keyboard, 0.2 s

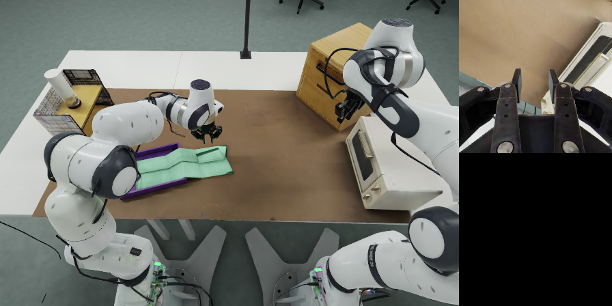R 408 670 607, 0 100 0, 87 0 49, 33. L -110 915 693, -1 100 3, 100 0 8, 32. Camera 1008, -1 83 56, 100 1 0

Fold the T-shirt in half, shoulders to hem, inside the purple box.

L> d19 f4 w8
